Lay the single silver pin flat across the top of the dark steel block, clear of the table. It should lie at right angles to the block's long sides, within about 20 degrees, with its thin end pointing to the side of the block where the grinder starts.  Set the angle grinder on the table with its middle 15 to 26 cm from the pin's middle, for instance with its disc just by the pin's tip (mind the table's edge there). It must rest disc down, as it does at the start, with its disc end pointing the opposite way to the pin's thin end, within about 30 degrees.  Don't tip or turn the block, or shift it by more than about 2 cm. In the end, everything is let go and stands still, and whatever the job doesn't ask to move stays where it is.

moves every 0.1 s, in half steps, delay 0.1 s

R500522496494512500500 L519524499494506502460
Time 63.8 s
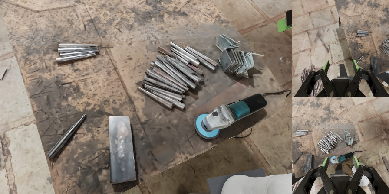C564 R586580338492589546599500517087e596534189 L381582301494590544598497520087e425533160

R503542490489524500500 L537548496488514503460
R503548490487528501500 L542552496488516503460
R505552491487530499500 L553560498484520504477
R508550493487532499500 L559564498484522504494
R508552493487532499500 L564570498483524505500
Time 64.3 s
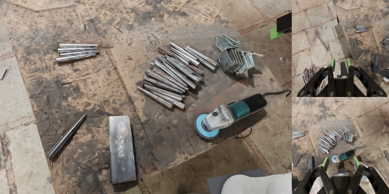C564 R586587336497591541600501505087e594533190 L386590300496592538599499514046e423532160

R505540496489526500500 L551556499487520505500
R502540495490526502500 L552556501487520505500
R500542496490528502500 L555560502487522505500
R500548494488532503500 L562568504485524506500
R500540496490526502500 L552556505488520503500
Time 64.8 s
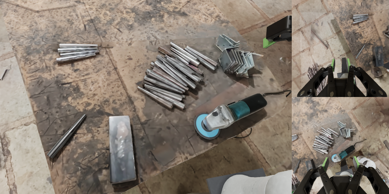C564 R587595335503594535599500489087e589530192 L396601299497596529600502502046e419529162

R500542496490526502500 L554558507488522503500
R501542497490528502500 L559562507486522503500
R500548496488532503500 L567570506484524502500
R499540498491526504500 L556558506487520501500
R499542498491526504500 L558560505487520501500
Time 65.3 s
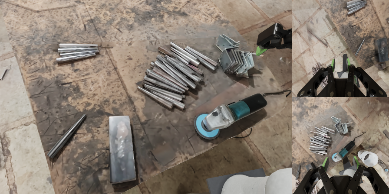C564 R587603333509596527596499473087e585527196 L405613298497598519599505489046e415524168

R499544498491528504500 L560564504487520501500
R499550496490530502500 L568570503486524501500
R499540498492524501500 L557558503487520501500
R499542498492526501500 L560562504487520499500
R499544498490528502500 L562564504485520500500
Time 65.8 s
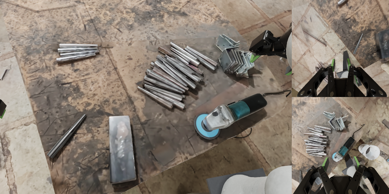C564 R588610331512598519591497459087e581523201 L414625297496599510597506478046e412517179

R499550496488532503500 L571570504483524500500
R498542501491526504500 L561556506487520499500
R498544501491526504500 L563558507485520500500
R498546501491528504500 L566560509485520500500
R497550497490532502500 L572568508483522500500
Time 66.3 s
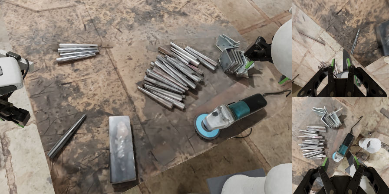C564 R588618329514599510584494446087e579519207 L422637296495600502594505466046e412511193

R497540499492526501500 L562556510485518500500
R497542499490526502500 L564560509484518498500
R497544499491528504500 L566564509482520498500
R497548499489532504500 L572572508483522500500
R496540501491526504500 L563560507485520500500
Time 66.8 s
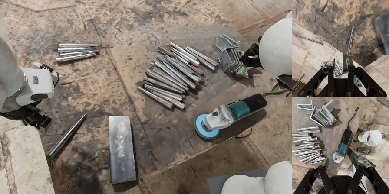C564 R589626327515599502574490433087e577515215 L431648295493599492589503455046e414507211

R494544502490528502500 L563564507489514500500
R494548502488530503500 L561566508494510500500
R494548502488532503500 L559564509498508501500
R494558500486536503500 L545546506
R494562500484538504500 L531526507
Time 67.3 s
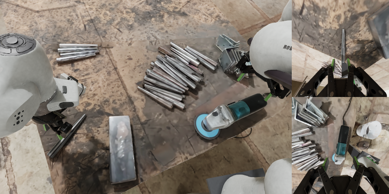C564 R589635325514599492562485423087e576511225 L441659295493599486586499448046e417508229

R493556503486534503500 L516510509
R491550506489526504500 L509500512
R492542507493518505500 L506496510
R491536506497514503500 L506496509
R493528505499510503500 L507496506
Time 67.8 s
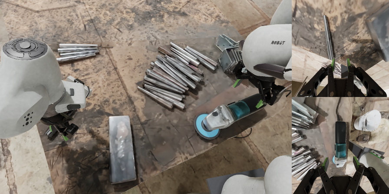C564 R589644323511598483549480415087e577508238 L444662295492599486585499448046e418509234

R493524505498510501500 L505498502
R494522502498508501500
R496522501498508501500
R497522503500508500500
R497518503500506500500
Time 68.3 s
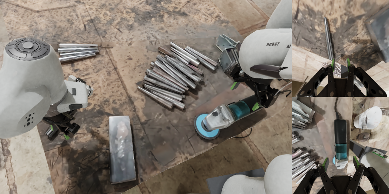C564 R589648323510598481546479414087e578508243 L444662296492599487585500448046e418509234

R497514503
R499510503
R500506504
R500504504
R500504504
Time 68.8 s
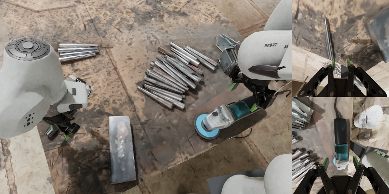C564 R589650323509598481546479414087e579507246 L444662296492599487585500448046e418509234

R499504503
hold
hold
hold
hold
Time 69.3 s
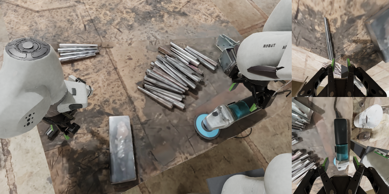C564 R589650323510598481544479413087e579507247 L444662296492599487585500448046e418509234

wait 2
R503522497 L492502518
R505544491 L487504537501500497500
R508574482 L482506557503502497500
R511592474 L477510572
R512574476 L480514557
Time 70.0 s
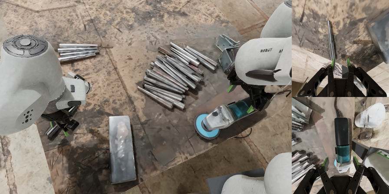C564 R589656323509598483544480412087e580507251 L443661299492599489585501448046e418509235

R509564479 L482524557500504496500
R509552484 L482532557500504496500
R508534488 L484528547500504496500
R507520491 L485536534499504496500
R507508491 L488542524499506496500
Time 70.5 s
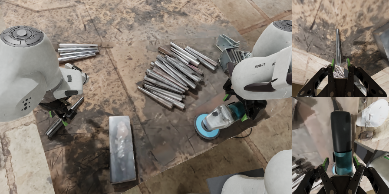C564 R590667320508598481543479412087e584508263 L441664308493599492585501448046e417511241

R509502494500494496500 L490544517499506496500
R509498494500494496500 L491540514
R509498494500496496500 L490536513
R507498495 L490530513
R507498495 L490528513
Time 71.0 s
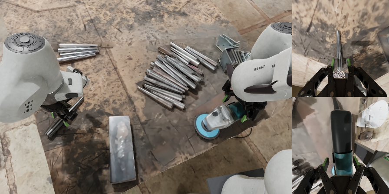C564 R590668320509598481544479413087e585509265 L440669309494600492584501446046e418513248

R504498494 L490528513
R505498496 L491528510
R503498497 L491526510
L493520509
L494516511
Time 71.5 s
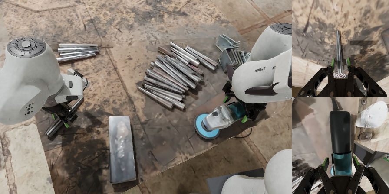C564 R590668320510598481545478413087e585509265 L440673309495600492584500445046e418514251

L494512511
R503496501 L494510511
R503496501 L493508509
R502496499 L493508509
R502496499 L493508509
L494508507
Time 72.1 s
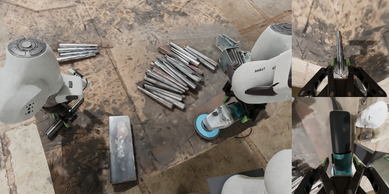C564 R590668320510598481545479413087e585508265 L439674309495600492584500445046e418515252

L497504503
hold
hold
hold
hold
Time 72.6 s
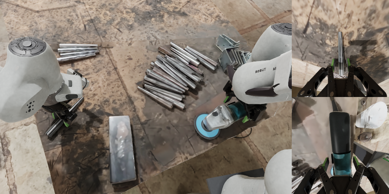C564 R591667320510598481545479413087e585508264 L439675310495599491584500446046e417516254

hold
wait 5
R498500501500500500460 L499498498500500500460
R498500501500500500460 L499498498500500500460
R498500501500500500460 L499498498500500500460
R498500501500500500460 L499498498500500500471
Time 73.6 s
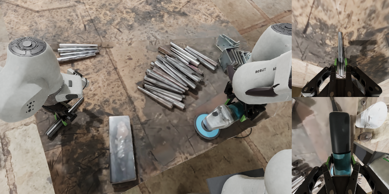C564 R591667320510598481545479413071e585508264 L439675310495599491584500446025e417516254

R498500501500500500460 L499498498500500500478
R498500501500500500460 L499498498500500500478
R498500501500500500460 L499498498500500500478
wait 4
R498482501 L499480498
R498462501 L499462498
R498440501 L499434498
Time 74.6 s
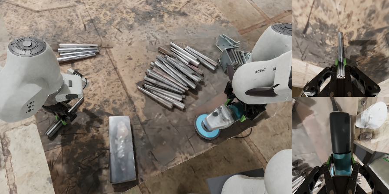C564 R591667319510598481544479413070e584508263 L439674310495599491584500446021e417515253

R500418504 L499408496
R504420511 L499412496
R507432519506496500490 L500426494
R509448518507496502490 L501448491
R508464514506498504490 L503466490
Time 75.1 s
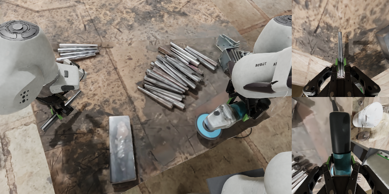C564 R590661318511597479544476413070e581507256 L439663311494600492584501445021e417511243

R505470513504498505490 L505474491
R505472513 L506476493
R504472516 L507476495
R503476514 L507478497
R503482512 L507482497
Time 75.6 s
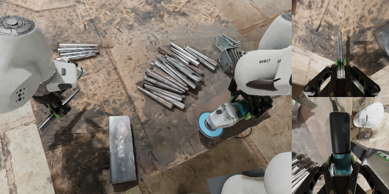C564 R590658318509598480545478413070e580507252 L438659311493599492584501445021e416510239

R499492509 L507486497
R500500504 L507488497
R499504503 L509488496
R498506501 L509488496
R498506501 L507490497
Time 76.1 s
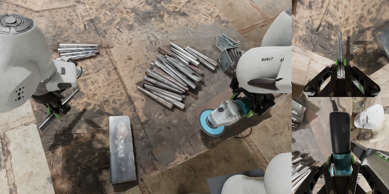C564 R591656319510598482545479413070e579507249 L438659310494599492584501446021e416510238

R499506503 L504490500
R499506503 L503494503
R499506503 L503498503
R499506503
R499506503 L503502501
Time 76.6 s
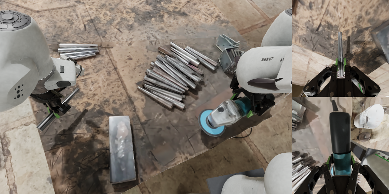C564 R591656319510598482545479413070e579507249 L439657310495599491584500446021e416509236

R499506503 L503502501
R499504503 L503502501
L503502501
L503502501
L503502501
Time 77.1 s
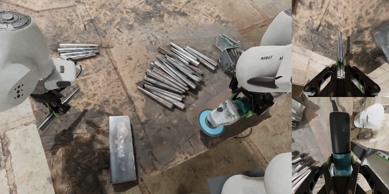C564 R590657320509598481545479413070e580507250 L439657310495599491584500446021e416509236

L503502501
L503502501
L503502501
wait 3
R481500490502502499490 L523504498500514500490
R460500479502504499490 L546504491500528500490
R433500466501506497490 L564504488500538500490
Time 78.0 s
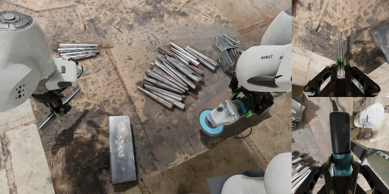C564 R590657320509598481545479413070e580507250 L440657310495599491582500443021e417509236

R413498455501506497490 L571504485500542500490
R414496450502506495490 L562504488501540502490
R416492445502506495490 L557506491501538502490
R422488443504508494490 L553506492501538502490
R426486443504508494490 L549506494501538504490
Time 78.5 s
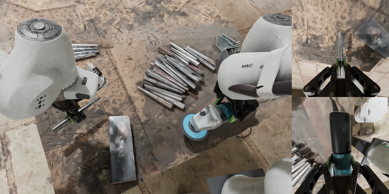C564 R575659314507598479542479412070e578507248 L453657306494600493567498425021e419509236

R423486442504508494490 L549506494501540504490
R421486441502510495490 L552506495501540504490
R422488443502510495490 L552506495501540504490
R422488443502508495490 L552506495501540504490
R420490444502508495490 L554506494501540504490
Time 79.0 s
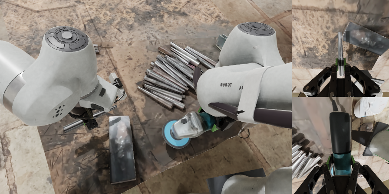C564 R559658307506598480538479410070e577508242 L464657303493600494547498412021e422510237

R422490445503508497490 L552506495501540504490
R430512448503506497490 L560506494501544504490
R437534454501504497490 L568506493501548504490
R456536470 L552508497501538504490
R472542477 L554514496501526504490
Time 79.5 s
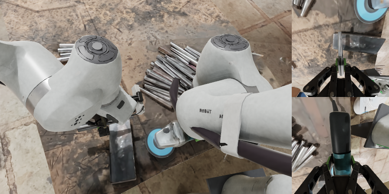C564 R546660299508598481536480409070e576508240 L475656301491600496524499403021e424511238

R479544480496506501490 L551520497501518504490
R485542484496506501490 L549522498503512501490
R490538487 L546524497503508501490
R493530488 L537520501
R496520489 L525524503
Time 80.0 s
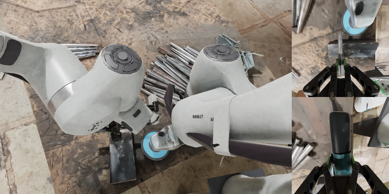C564 R544665298506598481535480409070e574508248 L485658298491600497513498401021e427513242

R496514489 L516526507
R494508491 L507528508
R494508491 L507528508
R495506493 L508528510
R495506493 L509528512
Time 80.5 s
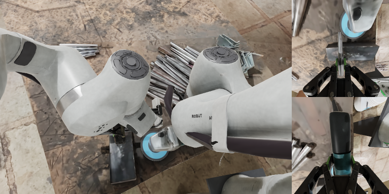C564 R544667297506598480534480408070e574508251 L486662297490599496512497401021e429514246

R498506494 L509526512506498500490
R499504496 L507520512506498500490
L506516510506500500490
L506510510506500498490
L506508510506500498490
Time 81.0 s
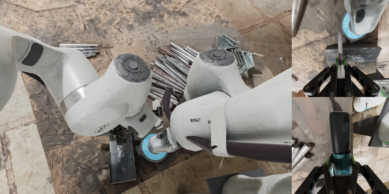C564 R543667297507598480534479408070e574508251 L487664297489599495513497401021e430516249

L504508511506500498490
L504508511506500498490
L503508507
L501508504
L501504502
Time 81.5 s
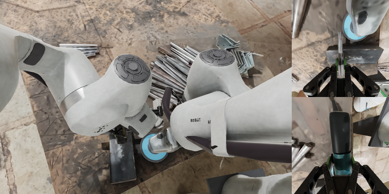C564 R543667297507598480534479408070e574508251 L487665299490599497512499401021e430516249

hold
hold
hold
R500502500499500498518 L499500498501500502535
R500502500499500498518 L499500498501500502535
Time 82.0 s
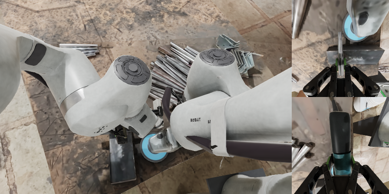C564 R543667297507598480534479408070e574508251 L488665299490599498512499401021e430516250

R500502500500500500518 L499500498500500500535
R503502497500500500514 L499500498500500500525
R510506487 L499500496500500500512
R514508486 L499500496
R514508486 L499500496
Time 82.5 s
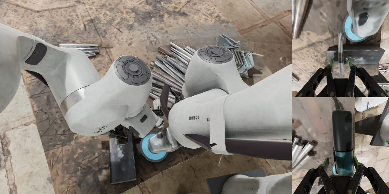C564 R542667298506598481534480408087e574508252 L488665299490599498513500401056e430516250

R511506489 L497500497
R508504493
R503502497 L497500497
L497500497
L497500497
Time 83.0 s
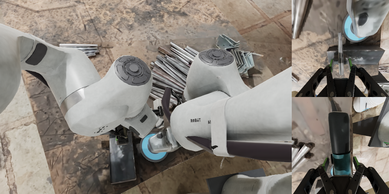C564 R544667297508598480534479408087e574508252 L488665299490599498512500401056e430516249

R497486503 L499486498
R496470506 L499472498
R494444511 L499444498500500496500
R493418516 L499420496502500493500
R493386520 L484394493500500489500
R494364517505498502500 L465378488500502489500
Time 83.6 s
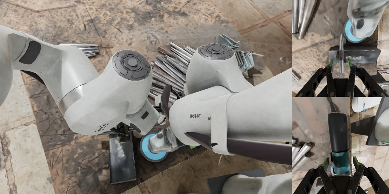C564 R543663297508597477533476409087e575508246 L490660300493600499514500401056e429514245

R494362513508498503500 L452380487500502489500
R494370507508498503500 L445388485503504490500
R496406501507498506500 L456424485502504495500
R495442498505498507500 L468456485
R495468498503498507500 L480482487
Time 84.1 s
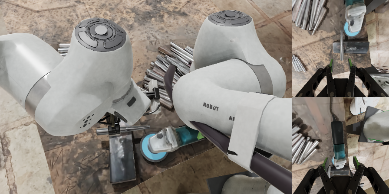C564 R544645299510597479532477408087e579511225 L485642300500600501514501401056e422508226

R493482494500498506500 L489496489495502498500
R493486494498498507500 L494500491493502498500
R493486494498498507500 L497498493495502498500
R494486496500498506500 L496498495
R495488498 L499496496
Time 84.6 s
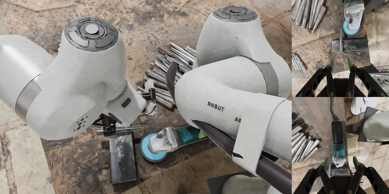C564 R543643299509597479533478408087e580512222 L483641299500600501514501401056e421508223

R497490499 L499496498
R501494497 L500494500
L500494500
R504502499 L500494500
R504504500
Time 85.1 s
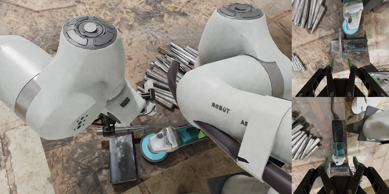C564 R542641299507598480534479408087e581513219 L483641298500600500513500401056e421508223

R502504499
hold
hold
hold
hold
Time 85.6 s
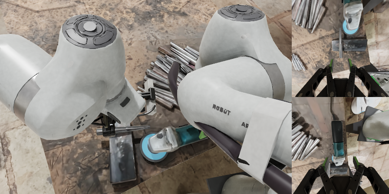C564 R543641298507598480534479408087e581513219 L483640298500600500513500401056e421508222

hold
hold
hold
hold
hold
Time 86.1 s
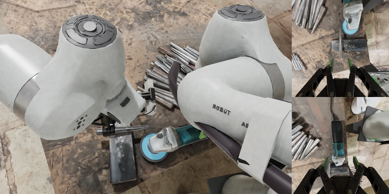C564 R543641298507598480534479408087e581513219 L483640298500600500513500401056e421508222

hold
hold
hold
hold
hold
